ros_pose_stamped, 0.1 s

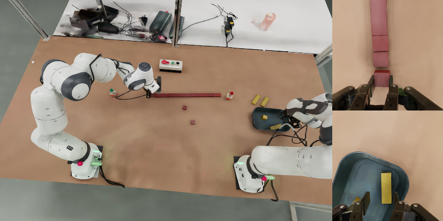R 298 -764 96, 0 0 -100, -93 -36 0, 48. L 464 167 24, 1 0 -100, -100 -8 -1, 28. Camera -141 14 1178, 39 1 -92, 8 -100 2
right_pose: {position: {x: 0.2982, y: -0.7642, z: 0.0958}, orientation: {x: 0.824, y: -0.566, z: -0.001, w: 0.001}}
right_gripper: {position: 0.0475}
left_pose: {position: {x: 0.4635, y: 0.1672, z: 0.0240}, orientation: {x: -0.734, y: 0.679, z: -0.005, w: 0.003}}
left_gripper: {position: 0.0277}

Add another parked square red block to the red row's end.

right_pose: {position: {x: 0.2981, y: -0.7642, z: 0.0959}, orientation: {x: 0.824, y: -0.566, z: -0.001, w: 0.000}}
right_gripper: {position: 0.0476}
left_pose: {position: {x: 0.4654, y: 0.1607, z: 0.0160}, orientation: {x: -0.746, y: 0.666, z: 0.001, w: 0.000}}
left_gripper: {position: 0.0002}
